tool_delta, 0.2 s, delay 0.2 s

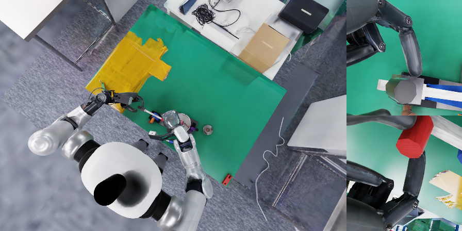R -52 963 103, -20 95 26, -27 -31 91, 18, tips 69 131 57, 54 126 141, 33 96 74, 11 104 76, -12 113 68. L -196 951 174, 59 42 -69, -78 6 -63, 36, tips 50 -125 94, 3 -137 149, -10 -96 73, -31 -98 75, -50 -97 68. Camera 1117, 1 99 13, 100 -1 0

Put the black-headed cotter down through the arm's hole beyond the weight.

R500500500500500500491t500500500i500500500 L501500486500500500505t500500499i500501500m500500500
